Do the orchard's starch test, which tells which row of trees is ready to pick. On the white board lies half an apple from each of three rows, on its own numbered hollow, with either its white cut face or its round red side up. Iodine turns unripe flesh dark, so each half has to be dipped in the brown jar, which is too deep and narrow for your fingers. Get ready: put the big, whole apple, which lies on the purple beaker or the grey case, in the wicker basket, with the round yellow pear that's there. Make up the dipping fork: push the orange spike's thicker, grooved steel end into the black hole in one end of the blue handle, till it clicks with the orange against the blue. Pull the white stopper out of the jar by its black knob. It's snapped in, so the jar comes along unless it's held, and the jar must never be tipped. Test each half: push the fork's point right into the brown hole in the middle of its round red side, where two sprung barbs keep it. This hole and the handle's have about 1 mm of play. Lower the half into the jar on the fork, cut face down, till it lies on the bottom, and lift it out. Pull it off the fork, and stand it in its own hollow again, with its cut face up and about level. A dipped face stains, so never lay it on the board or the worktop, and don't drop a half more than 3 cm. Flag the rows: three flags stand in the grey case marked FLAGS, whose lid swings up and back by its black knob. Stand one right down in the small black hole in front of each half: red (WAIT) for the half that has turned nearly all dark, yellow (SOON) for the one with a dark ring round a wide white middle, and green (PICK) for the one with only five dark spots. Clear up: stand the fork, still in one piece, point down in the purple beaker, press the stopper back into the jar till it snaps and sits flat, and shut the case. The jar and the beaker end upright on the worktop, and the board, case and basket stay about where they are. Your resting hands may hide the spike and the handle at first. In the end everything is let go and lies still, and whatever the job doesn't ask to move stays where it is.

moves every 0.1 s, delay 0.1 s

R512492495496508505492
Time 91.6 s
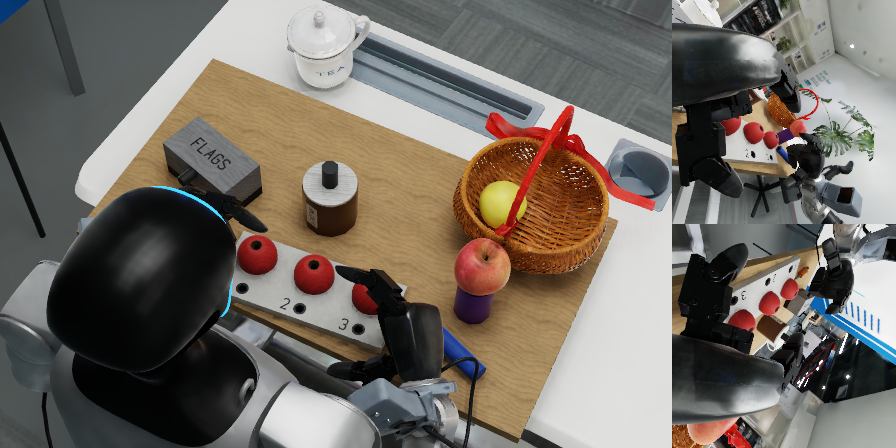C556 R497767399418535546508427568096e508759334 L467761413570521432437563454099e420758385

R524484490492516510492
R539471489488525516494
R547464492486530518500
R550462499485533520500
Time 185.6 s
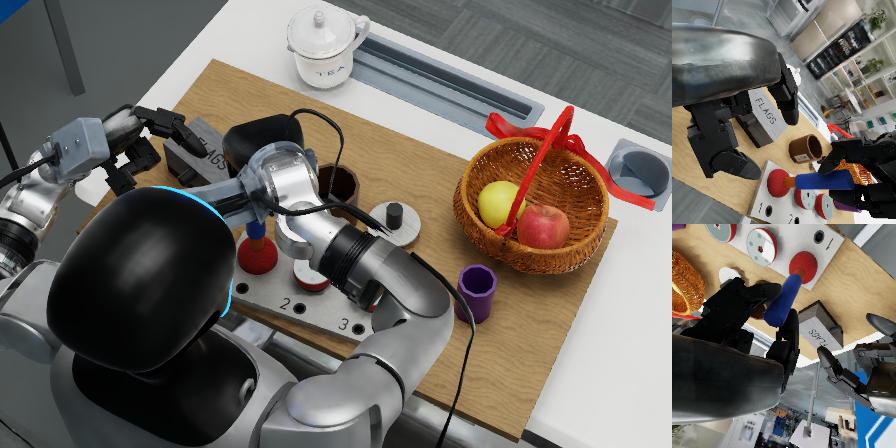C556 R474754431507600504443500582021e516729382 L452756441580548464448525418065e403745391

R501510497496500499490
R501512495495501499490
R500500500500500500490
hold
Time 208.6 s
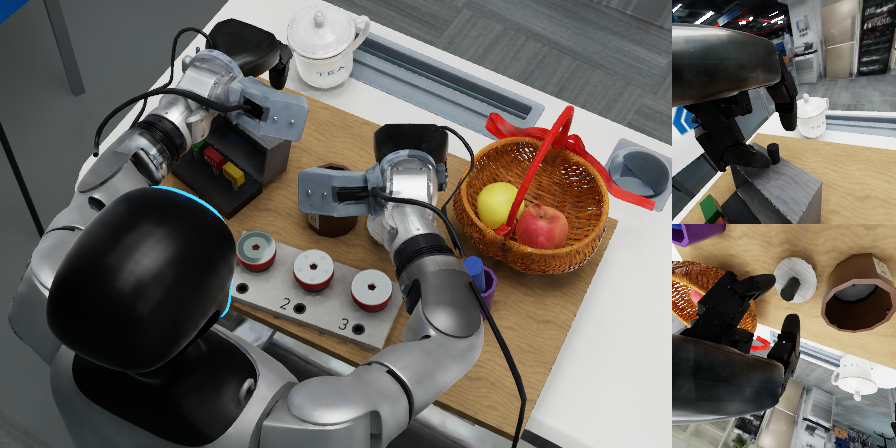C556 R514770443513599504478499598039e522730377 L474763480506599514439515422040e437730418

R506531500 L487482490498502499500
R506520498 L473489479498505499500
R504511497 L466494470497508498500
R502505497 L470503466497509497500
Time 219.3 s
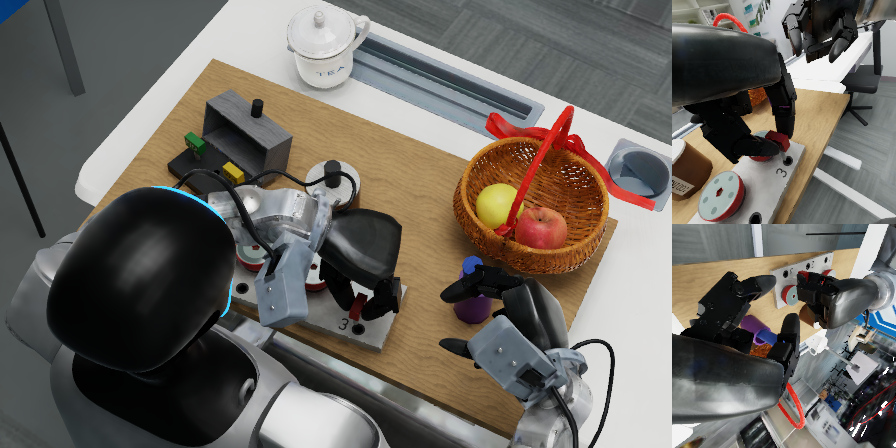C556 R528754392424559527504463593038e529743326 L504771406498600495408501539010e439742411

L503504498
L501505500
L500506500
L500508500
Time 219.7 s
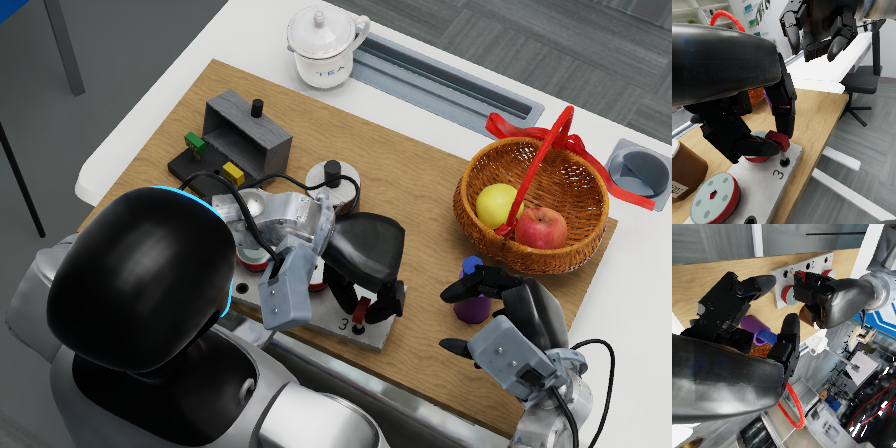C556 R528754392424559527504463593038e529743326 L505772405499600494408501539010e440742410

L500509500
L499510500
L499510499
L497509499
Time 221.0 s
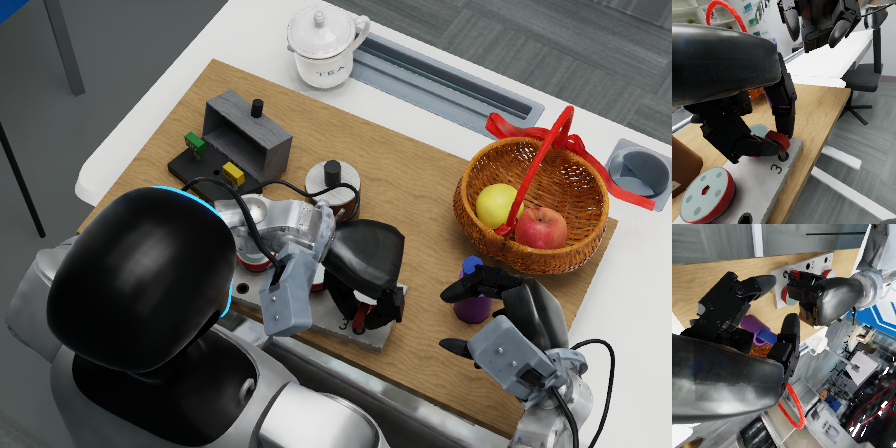C556 R528754392424559527504463593038e529743326 L505776406499600494408501539010e440743410

L496508500501500503494
L495508500500499503494
L494509500500499504494
L492511500500499505494
L500500500500500500494
L500500500
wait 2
L499501501500499501526
L499501501500499501526
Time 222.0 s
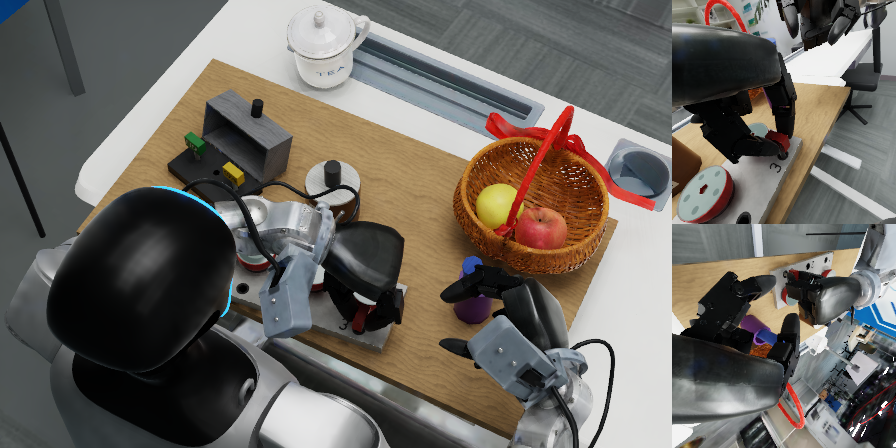C556 R528754392424559527504463593038e529743326 L505777405498600494408501539011e440743410

L499501501500499501519
L499501500500500500513
L499493500500500500510
L500484501500500500508
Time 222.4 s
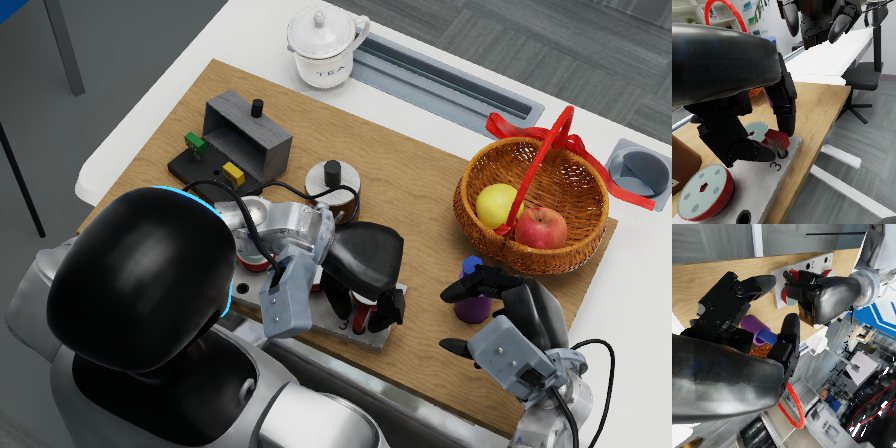C556 R528754392424559527504463593038e529743326 L504777406498600495408500539024e440743410

L498475504500496499507
L496471508500491498506
L487465522500479497505
L478463532500469496505
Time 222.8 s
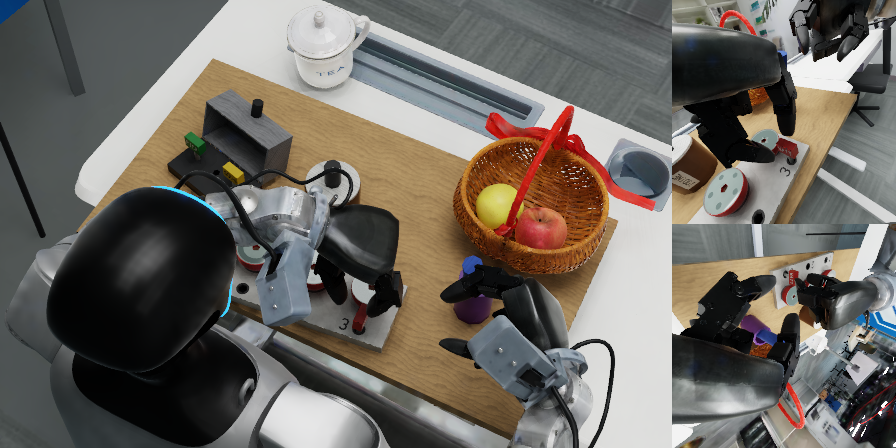C556 R528754392424559527504463593038e529743326 L503769408498600495405500531026e437742410

L470465541500465496505
L466468545500467495505
L462475548501471496505
L459480548501474496505
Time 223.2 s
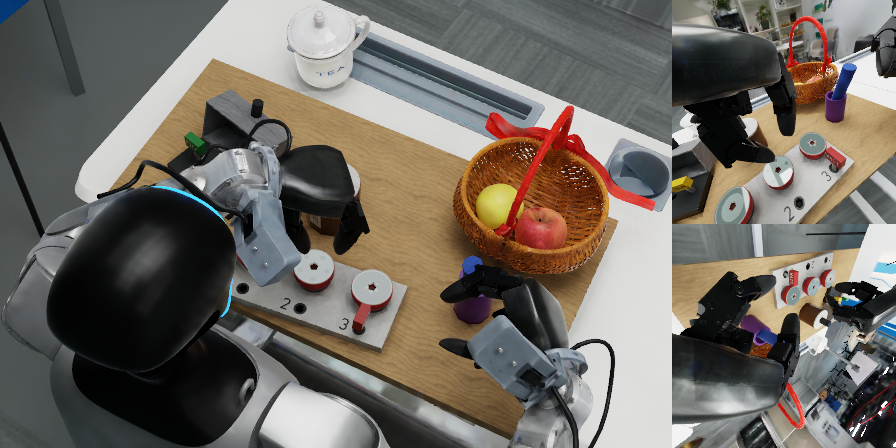C556 R528754392424559527504463593038e529743326 L490758425504600495401503487026e426742410

L458486547500477497505
L457491548500478497505
L457498549501477497505
L456502549501476497505
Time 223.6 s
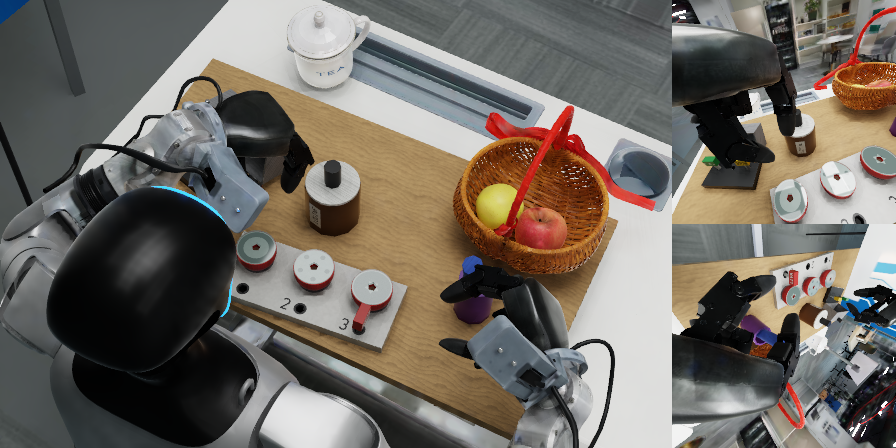C556 R528754392424559527504463593038e529743326 L476756439507600496407505463026e418740409

L456508549501476497505
L456511550501476497505
L457515548501476497505
L457517546501477498505
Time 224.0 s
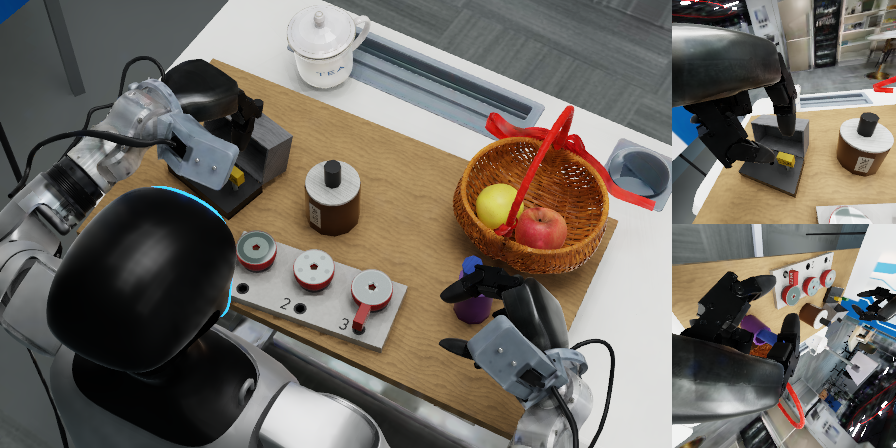C556 R528754392424559527504463593038e529743326 L462760456512599499422508438026e413739408

L464516538501481499505
L471513530501485500505
L484505518502491500505
L492500509502496501505
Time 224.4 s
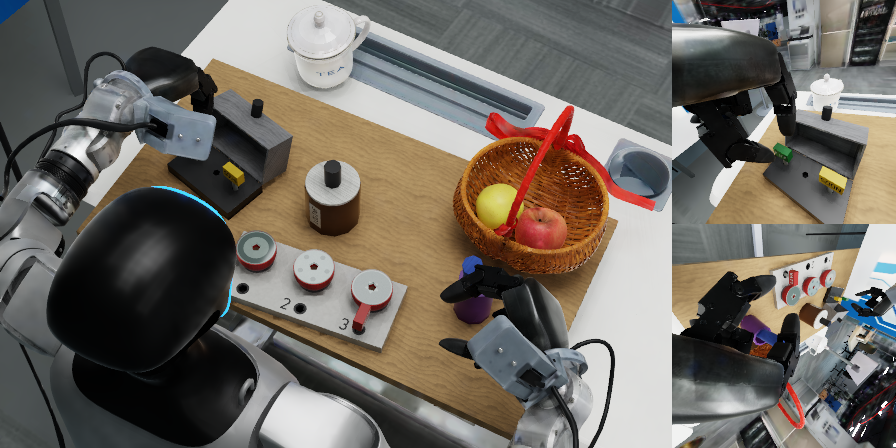C556 R528754392424559527504463593038e529743326 L450766467513599501438509422026e414738409

L498497504502499501505
L499496503502500500505
L499496503502500500505
L499496503502500500505
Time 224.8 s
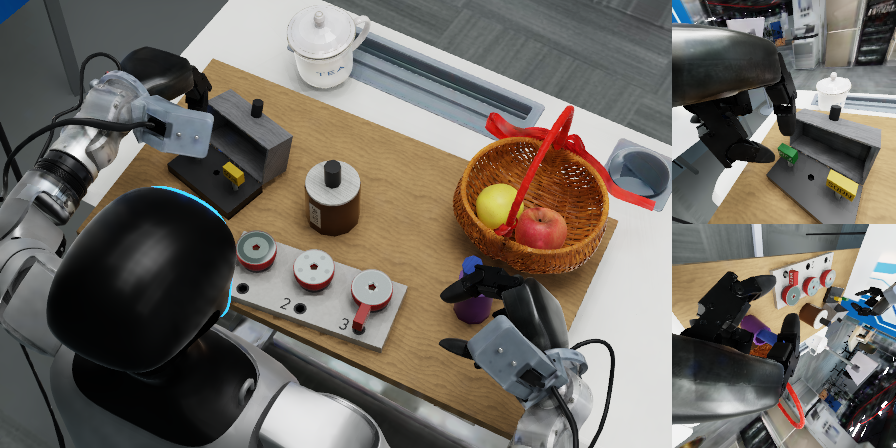C556 R528754392424559527504463593038e529743326 L449767468513599501439509421026e414738409

L499496502501500501505
L499497502501500501505
L499499501500500501505
L499500500500500500505
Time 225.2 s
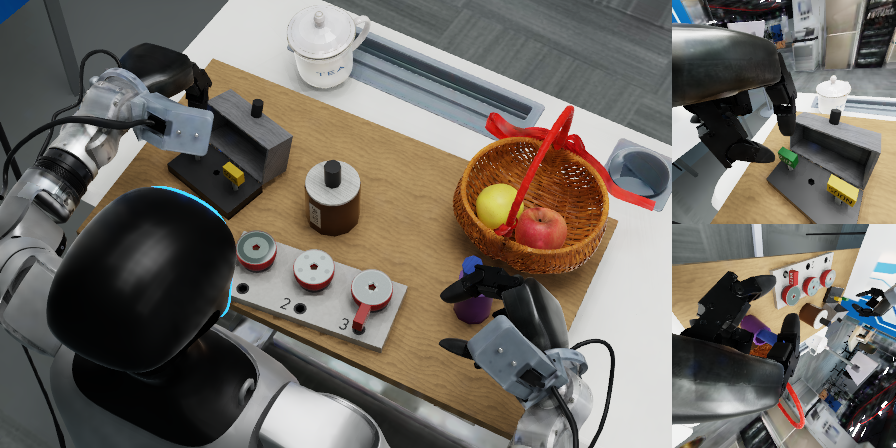C556 R528754392424559527504463593038e529743326 L450766469513599503439510421026e414738409

L499500500500500500505
L500500499500500500505
L500501499500500500505
L502511500501505503505
L504522500502509506505
L504529500501508505505
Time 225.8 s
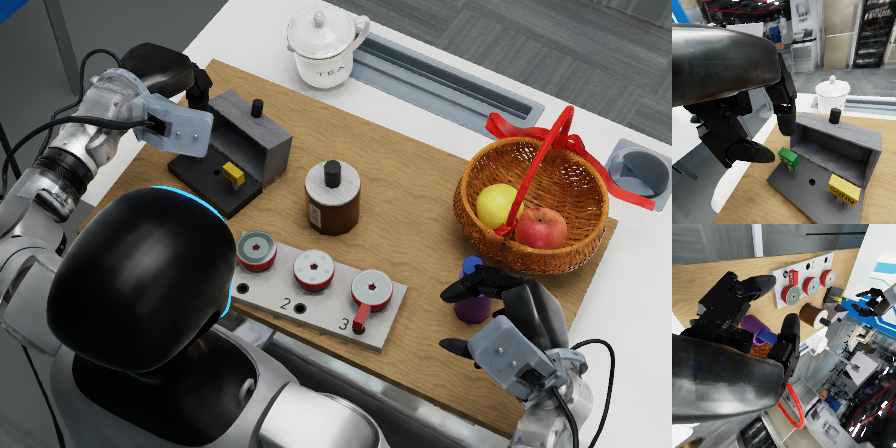C556 R528754392424559527504463593038e529743326 L449767469511599504437510423026e414738409

L505528499500505503505
L503518499500502501505
L503508499500501500505
L503502499500500499505
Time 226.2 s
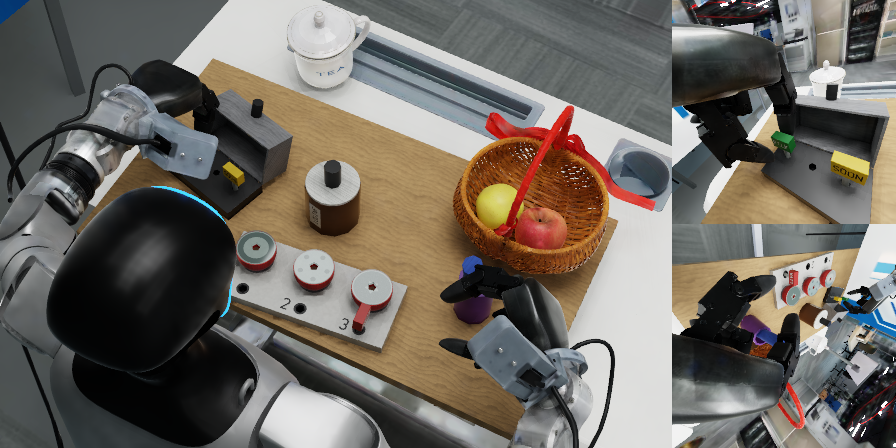C556 R528754392424559527504463593038e529743326 L450775470508600504433508426026e417738410

L503502499500500500505
L503502499500500500505
L503502499500501500505
L503501499500501499505
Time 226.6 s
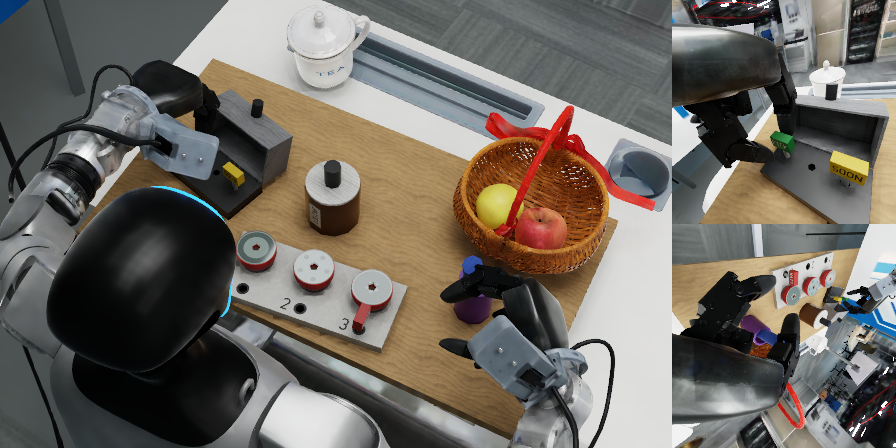C556 R528754392424559527504463593038e529743326 L450775470508600504433508426026e417739410

L502501499500501500505
L500500500500500500505
L500500500500500500505
L500500500500500500505
L500500500500500500473
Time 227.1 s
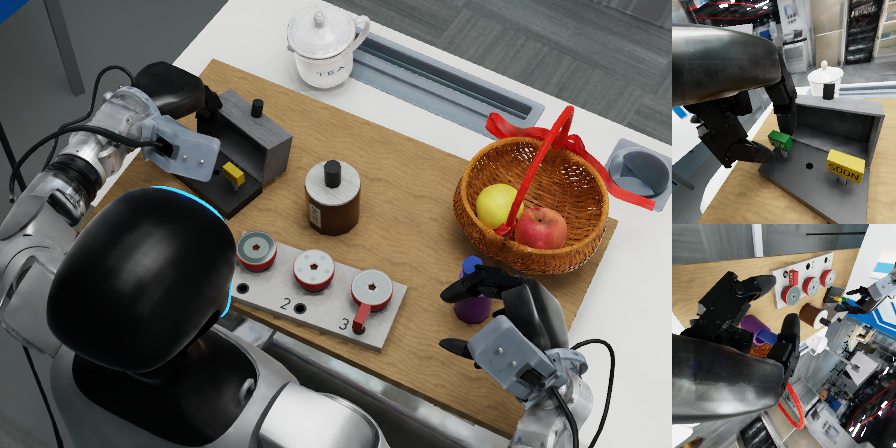C556 R528754392424559527504463593038e529743326 L451775469508600504432508427026e417739410

L500500500500500500473
L500500500500500500483
L500500500500500500493
L500500500500500500493
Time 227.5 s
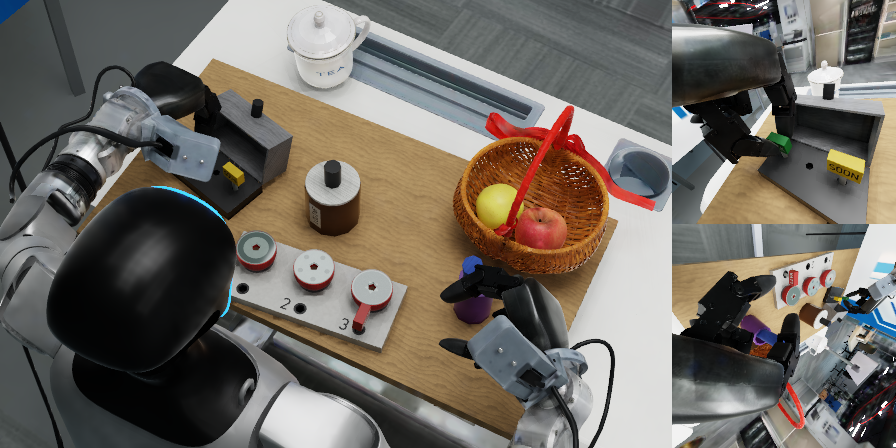C556 R528754392424559527504463593038e529743326 L451775469508600504432508427011e417739410

L500500500500500500493
L500492500
L500484500
L501476498
L501473496500502499493
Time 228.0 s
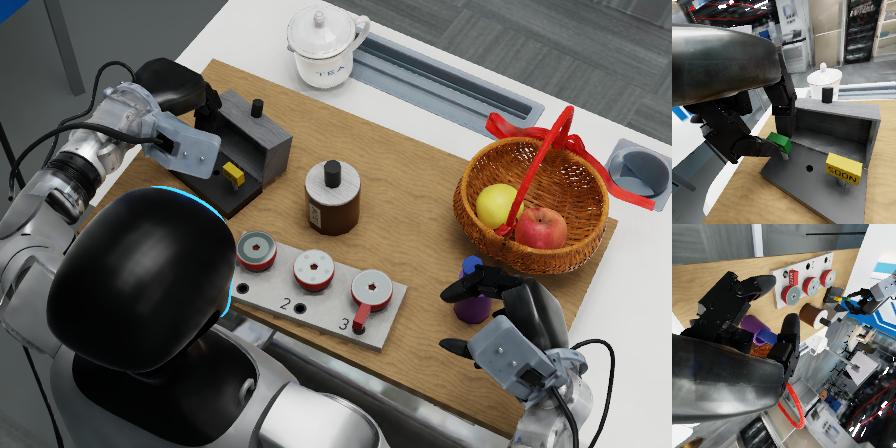C556 R528754392424559527504463593038e529743326 L451771469507600504432508428011e415738409

L505474477500510500493
L510475460499518500493
L517475445499524500493
L521474441500527500493
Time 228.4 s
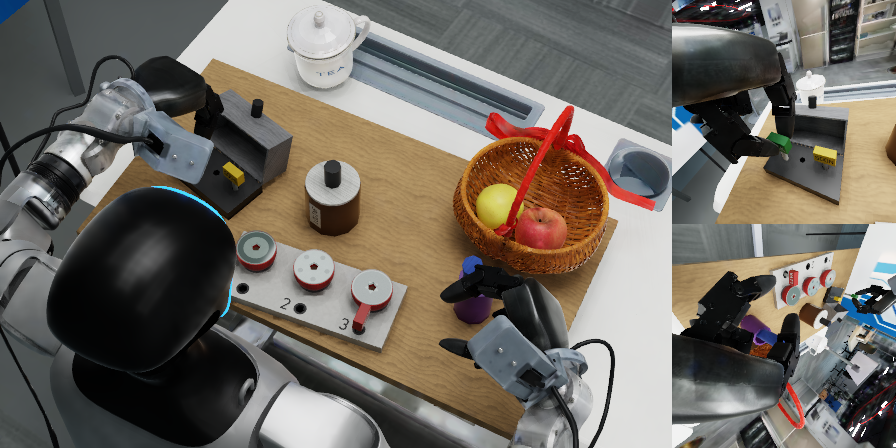C556 R528754392424559527504463593038e529743326 L453765460506600502422505437011e410738407

L522479437501527500493
L522484436500526500493
L523491435500524500493
L523496436500522501493
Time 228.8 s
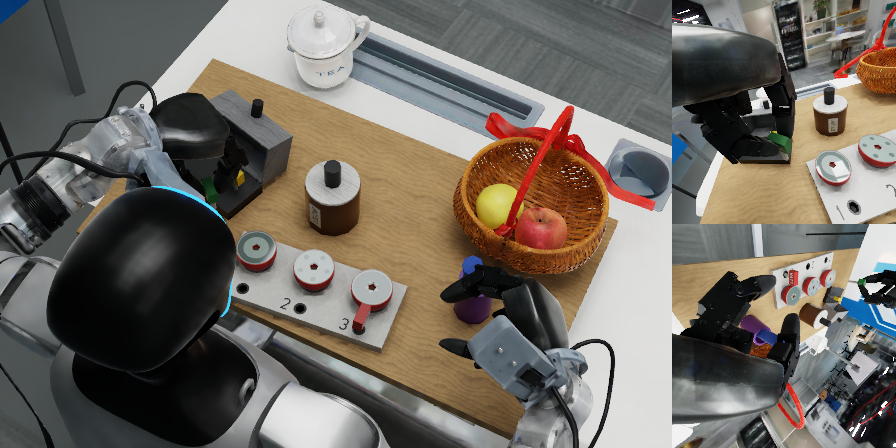C556 R528754392424559527504463593038e529743326 L461759438505600499406505466011e405738402

L529506440500525502493
L534514443499528503493
L541523459499532504493
L545530471499535504493
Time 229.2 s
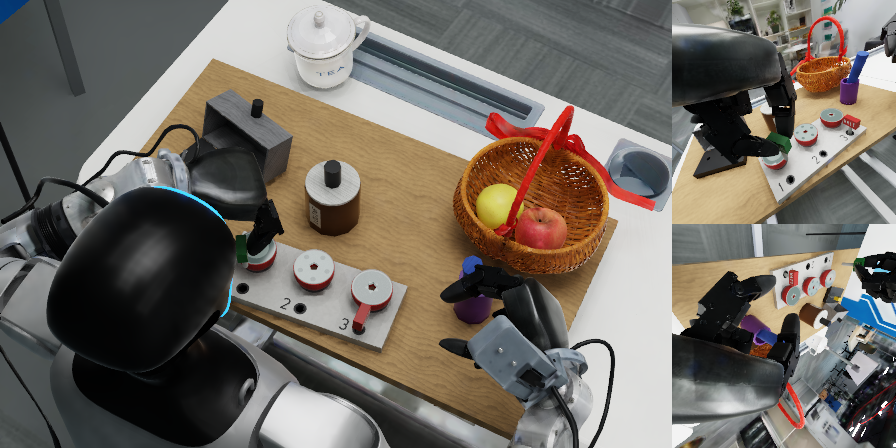C556 R528754392424559527504463593038e529743326 L475761416505600498400505503011e411742403

L539533487498530505493
L529532494497525506493
L514521498498514504493
L504512498498506503493
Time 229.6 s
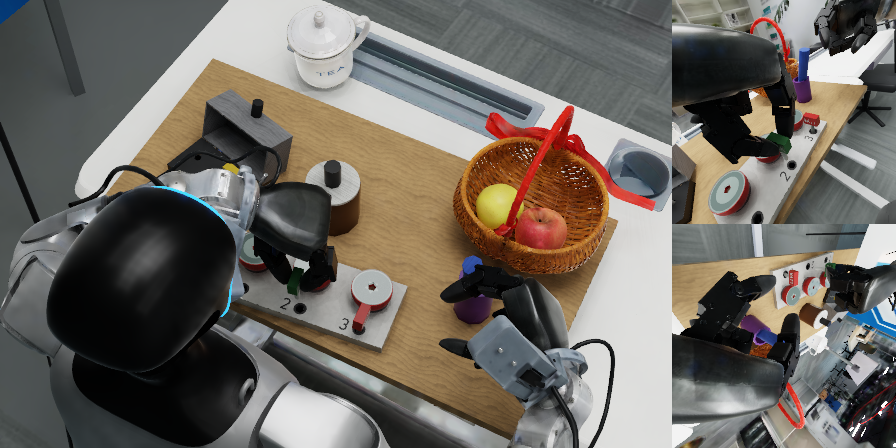C556 R528754392424559527504463593038e529743326 L487769413499600498406500533011e422743409

L499504497
L500501498
hold
hold
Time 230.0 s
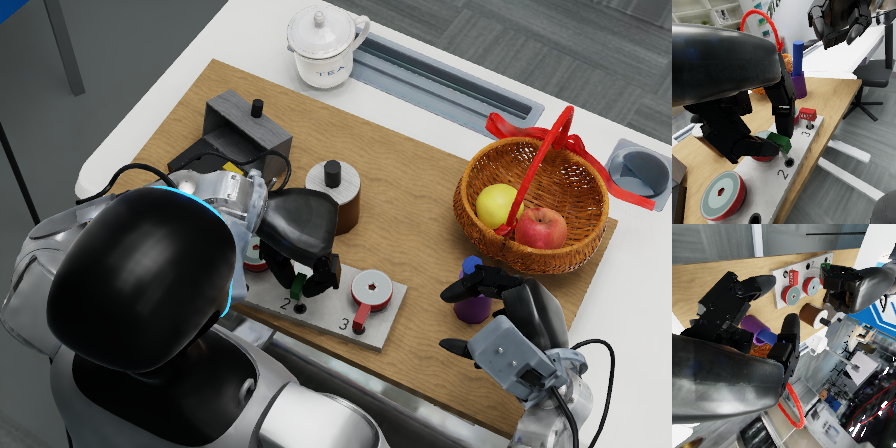C556 R528754392424559527504463593038e529743326 L487770413498600497406499534011e424743409

hold
hold
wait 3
L500503500
L500506500
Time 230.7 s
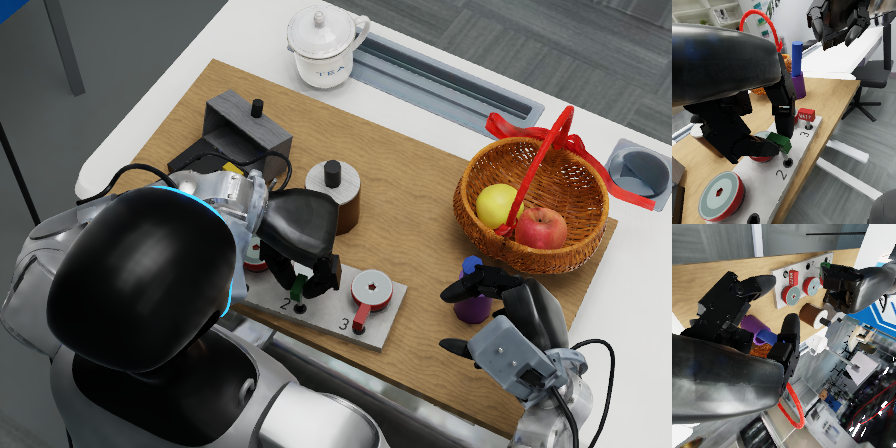C556 R528754392424559527504463593038e529743326 L487771413498600496406500534011e424743409

L500506501
L499507501
L499508500
L500508500
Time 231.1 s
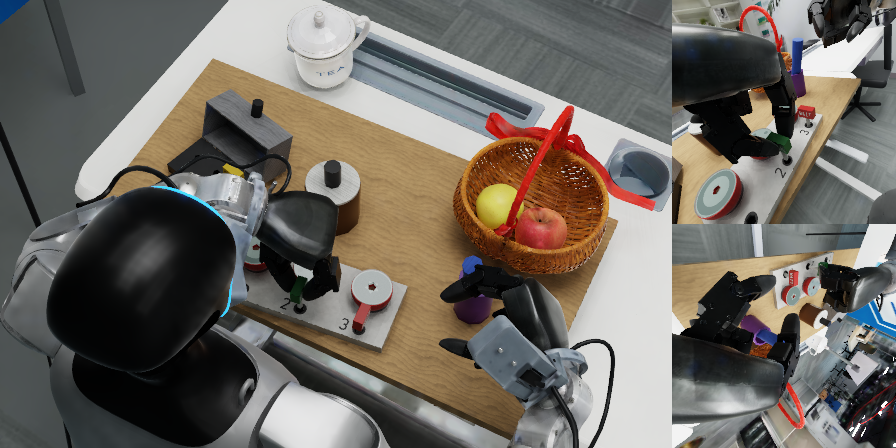C556 R528754392424559527504463593038e529743326 L487772413498600496406500534011e424744409

L500508500
L500508500
L500507500
L498507500501500501493
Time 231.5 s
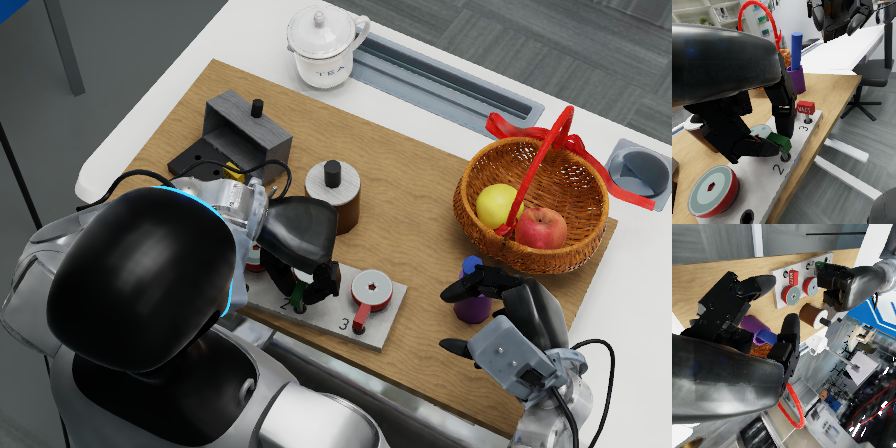C556 R528754392424559527504463593038e529743326 L487775413498600496406500534011e424744408

L497508499501500502493
L497507499
L495508500501500503493
L494509499500499504493
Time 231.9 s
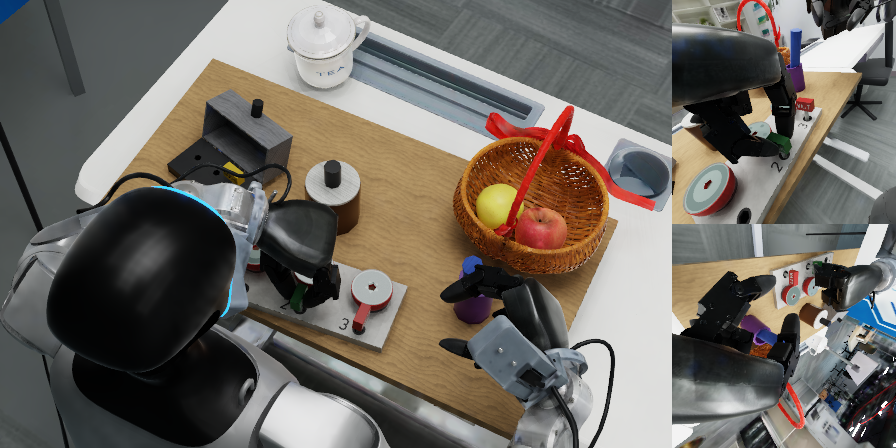C556 R528754392424559527504463593038e529743326 L487776413498600496406500534011e424745408

L493509499500499505493
L500500500500500500493
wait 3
L499501500500500501525
L499501501500500501525
L499501500500500500519
L500500500500500500513
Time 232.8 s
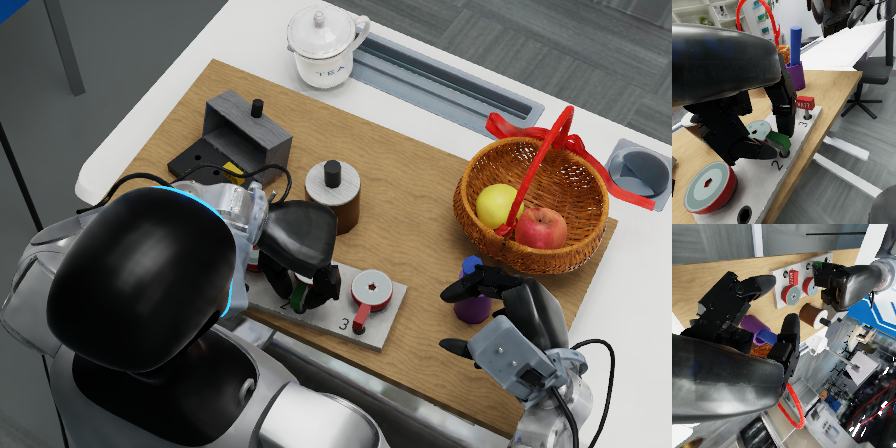C556 R528754392424559527504463593038e529743326 L486776413497600496406499534019e424745408

L501492500500500499510
L501485501501499499508
L500477506501495499507
L499473512501491499506
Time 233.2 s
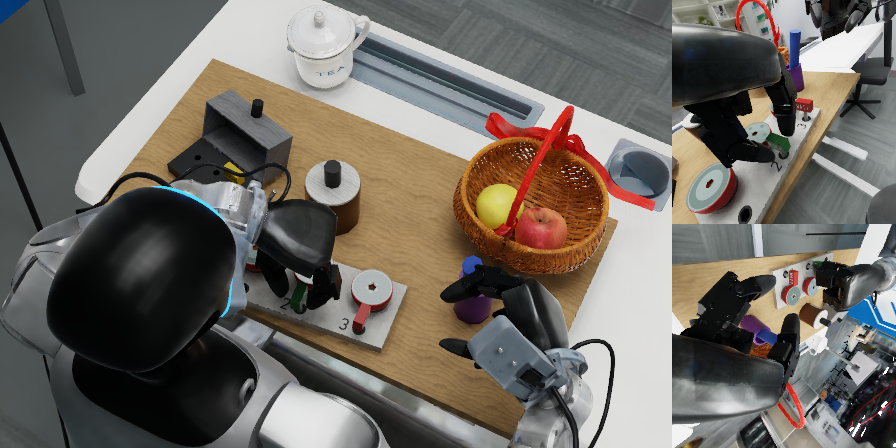C556 R528754392424559527504463593038e529743326 L486773413497600496405499532025e423744408

L494473528501479497505
L490474541502468496505
L482480551502460495505
L476485554503457495505
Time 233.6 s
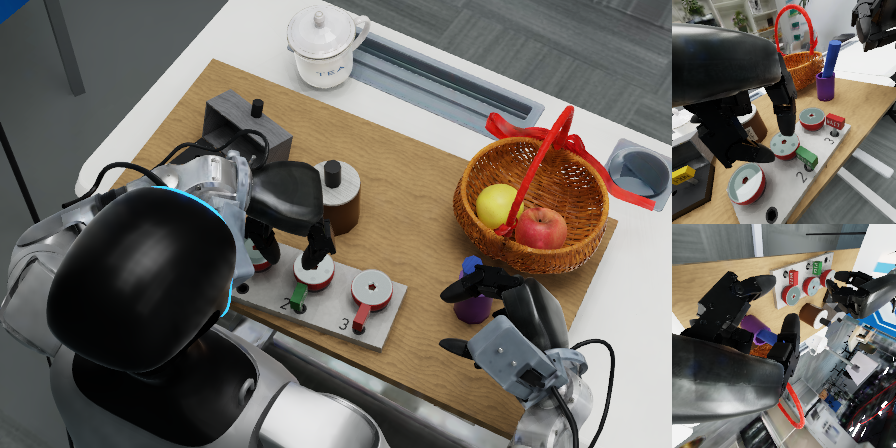C556 R528754392424559527504463593038e529743326 L484766422501600496400501507025e421744408

L469492557503457496505
L466496557504457496505
L465499557504461496505
L464501555504463497505
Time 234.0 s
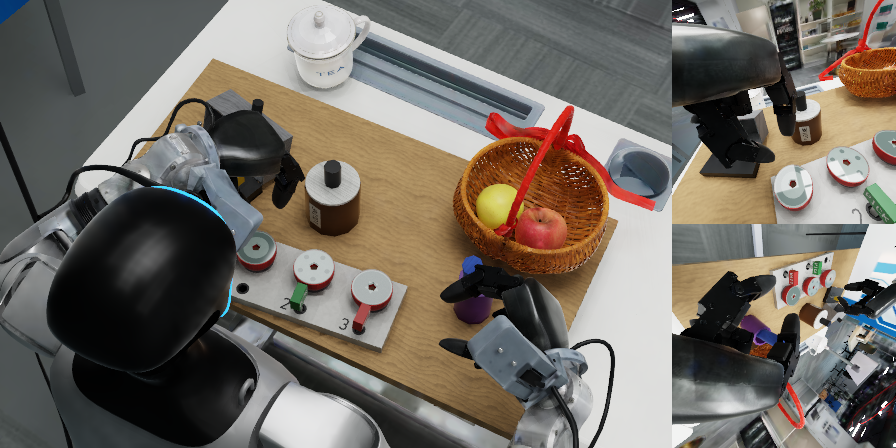C556 R528754392424559527504463593038e529743326 L472765442508600500412507453025e417745405

L471502546503471498505
L475502537503477499505
L485501522502487500505
L493497512503494500505
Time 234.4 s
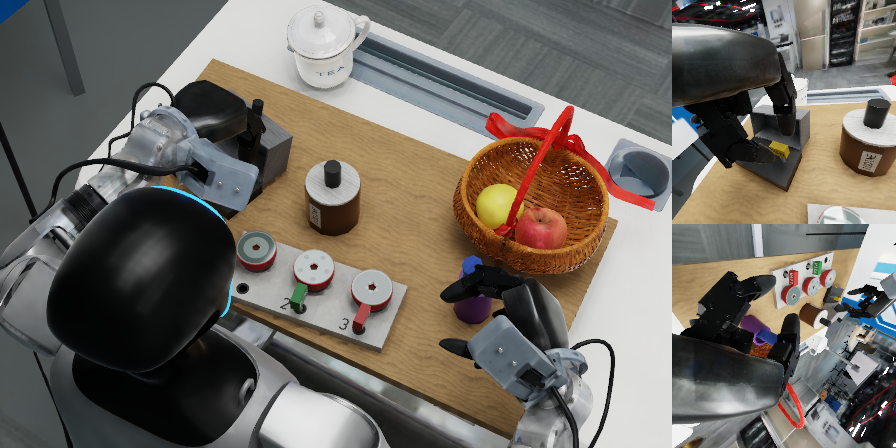C556 R528754392424559527504463593038e529743326 L465766454509600503428508431025e416745404

L498496506503498500505
L499496504503499500505
L499496504503499500505
L499496504502499501505
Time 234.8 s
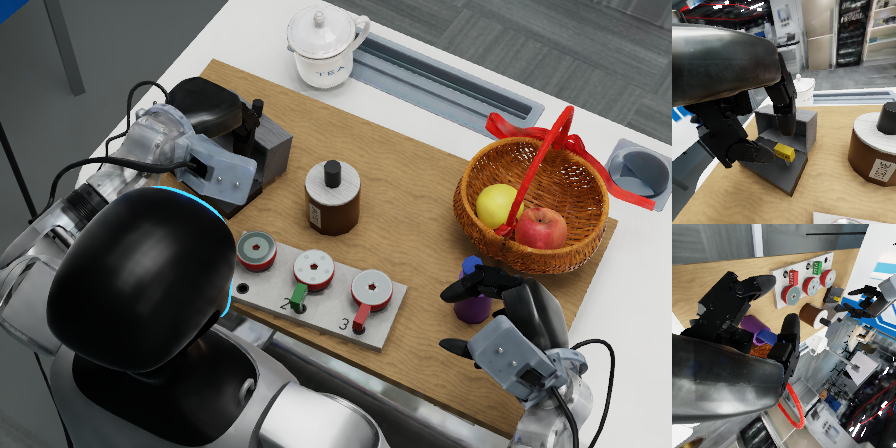C556 R528754392424559527504463593038e529743326 L464766455509599504430509429025e417745404

L499497503502499501505
L500498502501500500505
L499500500500500500505
L500500500500500500505
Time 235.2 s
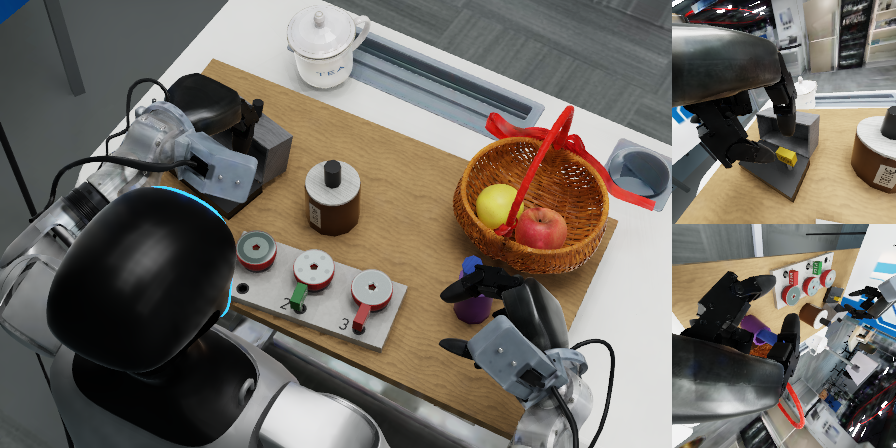C556 R528754392424559527504463593038e529743326 L463766456509599506431510429025e417745405

L500500500500500500505
L500511501500499499505
L501522502500499499505
L501529502500499499505
L502529501500500501505
L501519500500500501505
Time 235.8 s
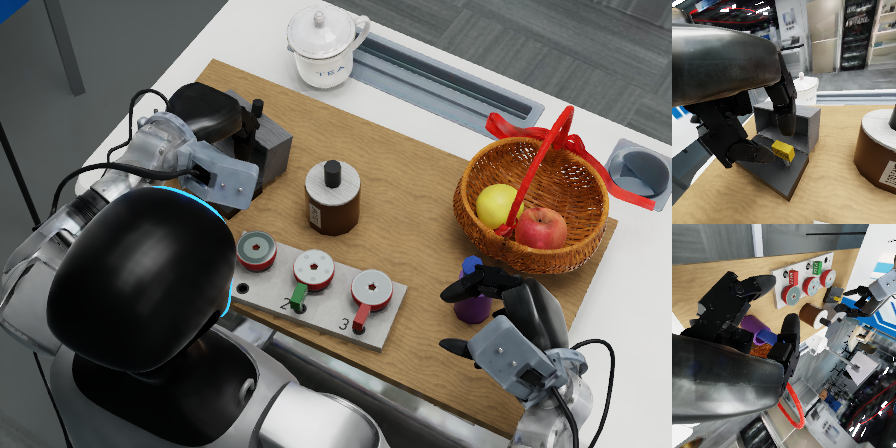C556 R528754392424559527504463593038e529743326 L464772457511599506432512427025e418747404

L500510499499500501505
L501504498500501500505
L501504498499501500505
L501503498499501500505
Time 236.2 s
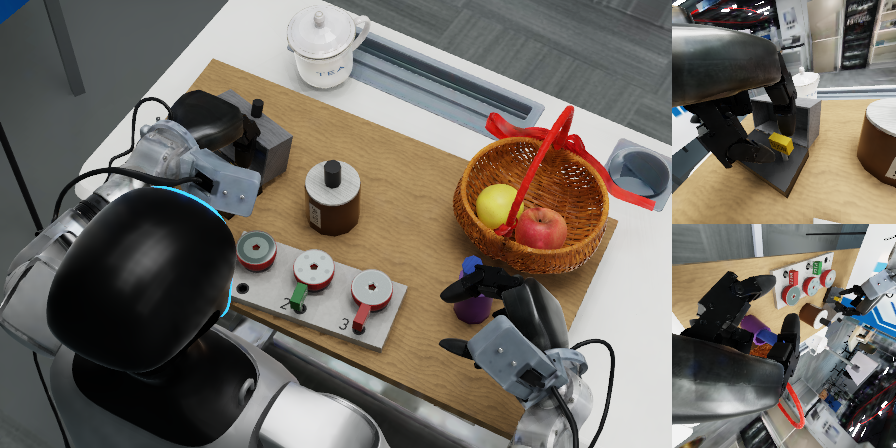C556 R528754392424559527504463593038e529743326 L464775458511599507432512427025e419747403

L501503498499500500505
L502502498500501500505
L501501498500500500505
L500500499500500500505
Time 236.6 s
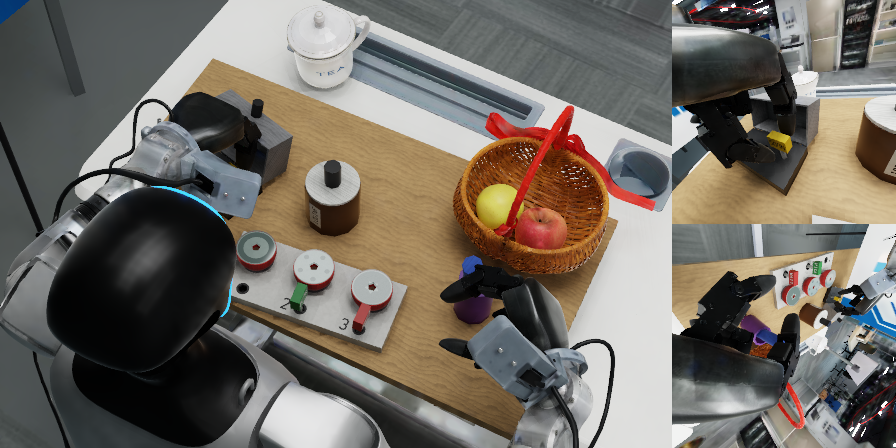C556 R528754392424559527504463593038e529743326 L464775457511599506432512428026e419747403

L500500499500500500505
L500500500500500500505
L500500500500500500505
L500500500500500500473
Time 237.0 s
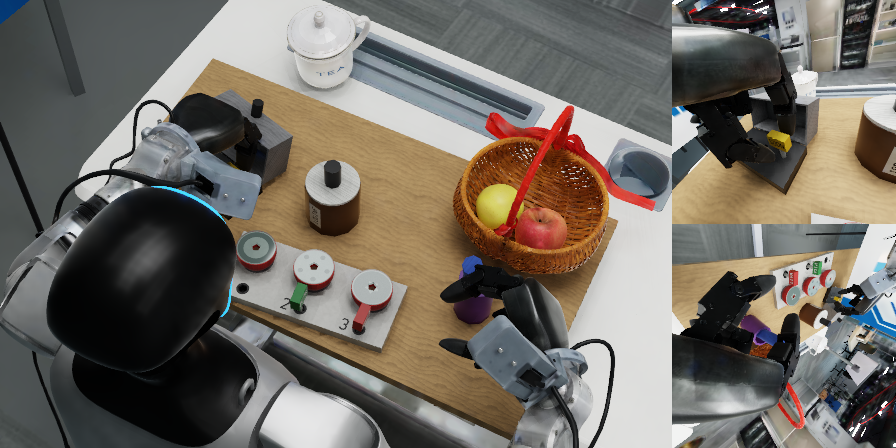C556 R528754392424559527504463593038e529743326 L464775457511599506432512428026e419747403

L500500500500500500473
L500500500500500500483
L500500500500500500493
L500500500500500500493
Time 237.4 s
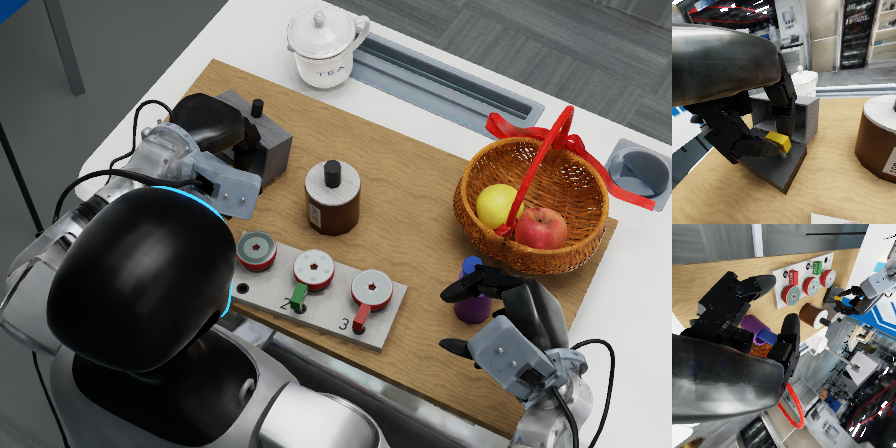C556 R528754392424559527504463593038e529743326 L464775457511599506432512428011e418747403

L500500500500500500493
L500492500
L500484500
L500477498500501500493
L499472496500502500493
L497474478500510501493
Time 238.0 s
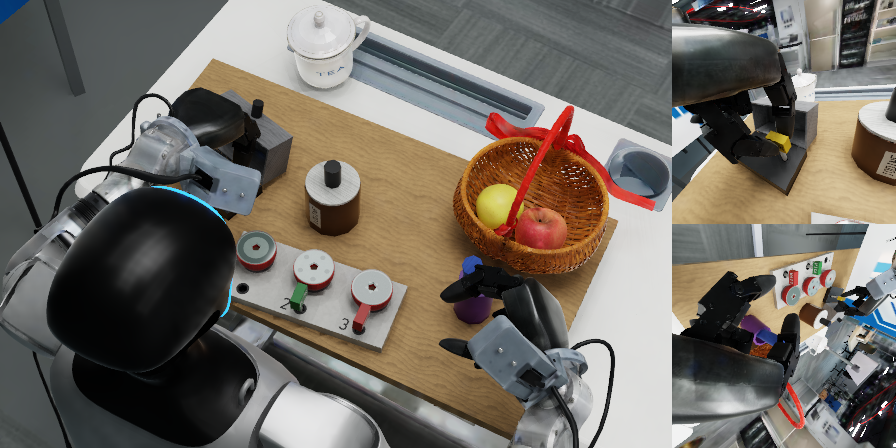C556 R528754392424559527504463593038e529743326 L464770455509599505431510429011e416747402

L494478460500517501493
L492481444500525501493
L493481438500528501493
L493484437500534502493
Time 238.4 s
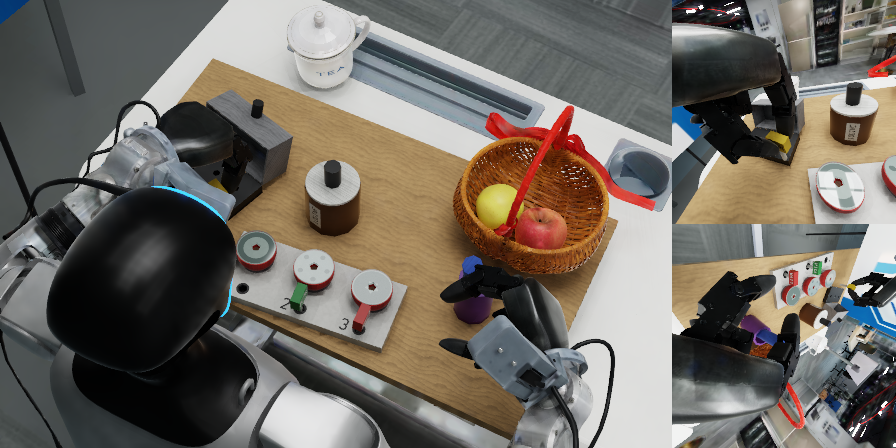C556 R528754392424559527504463593038e529743326 L461765441507600501417507444011e408745399

L493488438499538502493
L507503454498542502493
L523515469498543502493
L529524485497535503493
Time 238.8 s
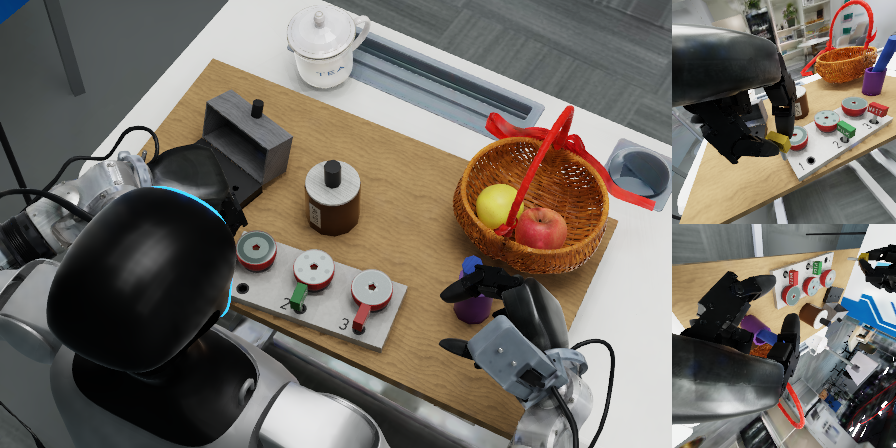C556 R528754392424559527504463593038e529743326 L461763423504600499401504487011e401741395

L525529491496527504493
L512521496496515504493
L502513498497506503493
L498505499
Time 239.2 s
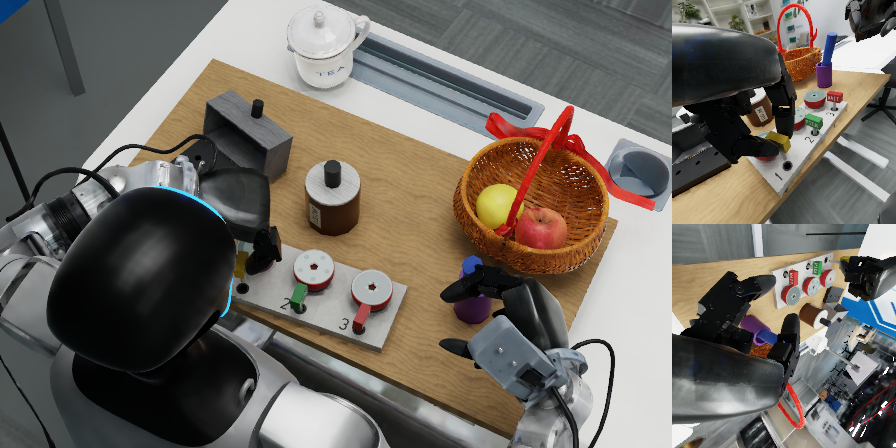C556 R528754392424559527504463593038e529743326 L470770420500600496402501518011e409742403

hold
hold
hold
hold
hold
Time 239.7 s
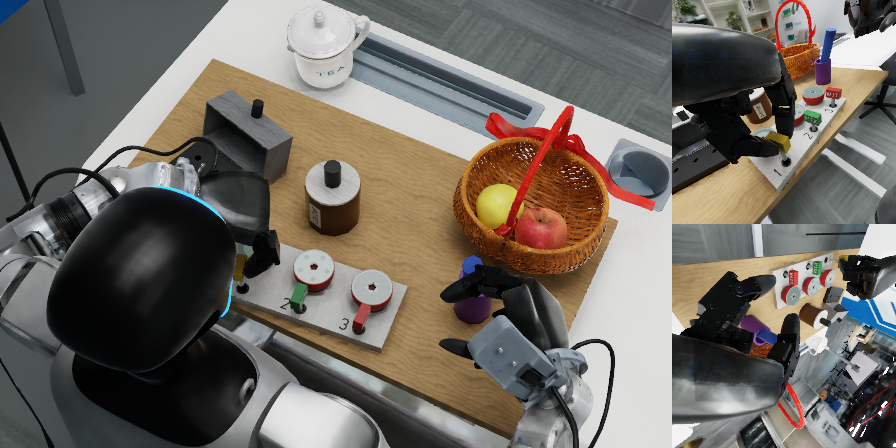C556 R528754392424559527504463593038e529743326 L469771420499600495402500518011e410742403

hold
hold
L501502500
L501505501
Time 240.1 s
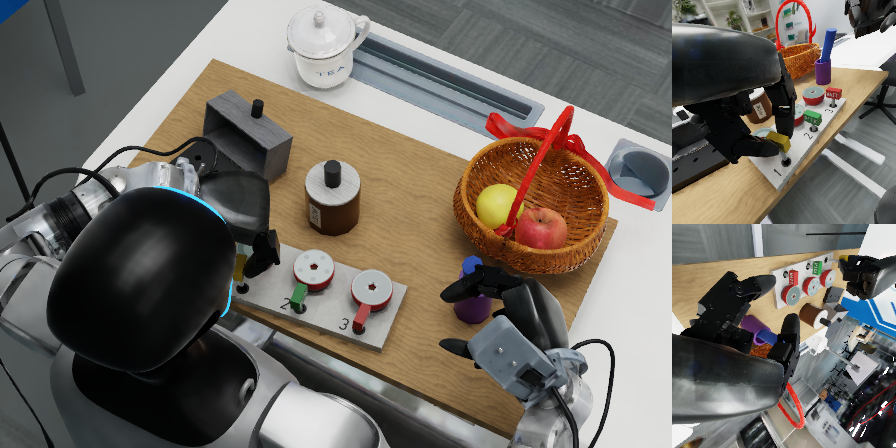C556 R528754392424559527504463593038e529743326 L469771420500600495402501518011e410742403

L501506502
L499507501
L499508501
L500507501
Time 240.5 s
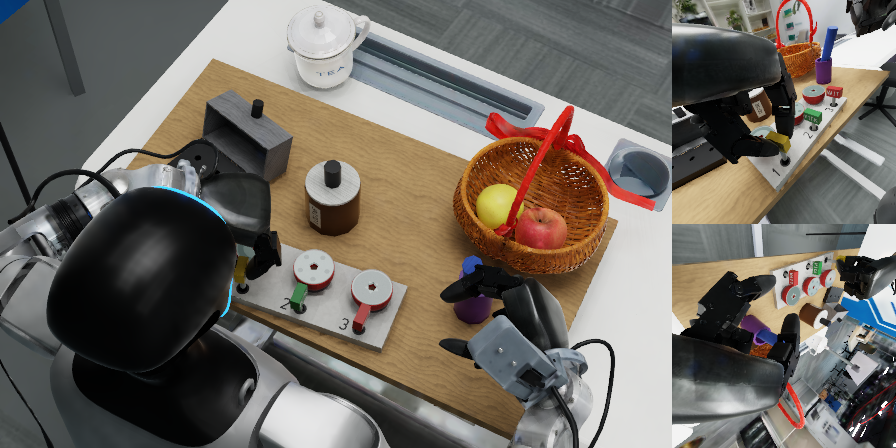C556 R528754392424559527504463593038e529743326 L470772420500600494402501517011e410743403

L499508500
L499508500
L499508500
L498508499501500502493
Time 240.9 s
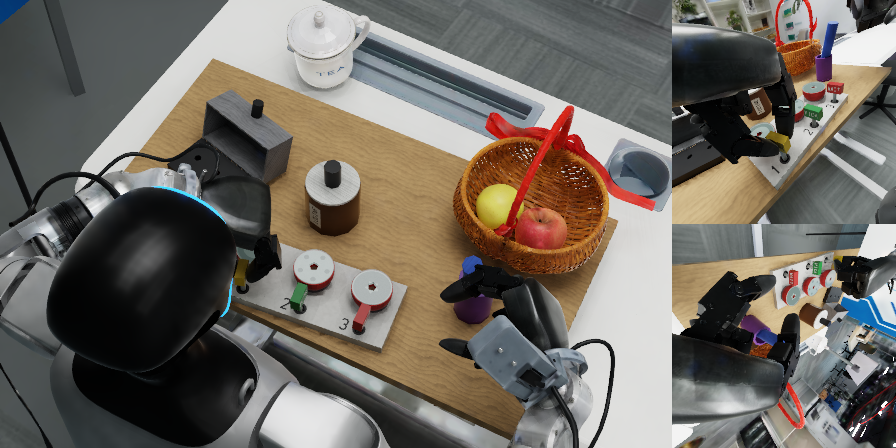C556 R528754392424559527504463593038e529743326 L470775420500600495402501518011e410743402

L497507498
L497506498500500502493
L497507498500500503493
L495508498499500504493
